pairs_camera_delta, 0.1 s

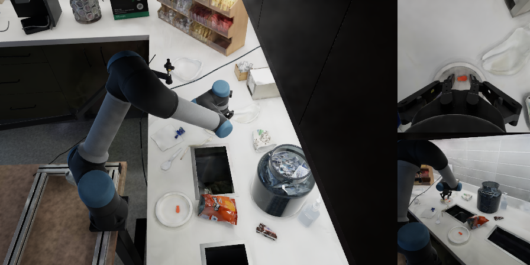R 109 -73 1491, 4 40 91, 98 17 -12, 41. Camera 1128, 1 -64 -77

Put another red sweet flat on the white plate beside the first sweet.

position x=+0 y=-1 z=+0 rotation rx=+0.1 ry=+0.0 rz=-0.1 grip=-4
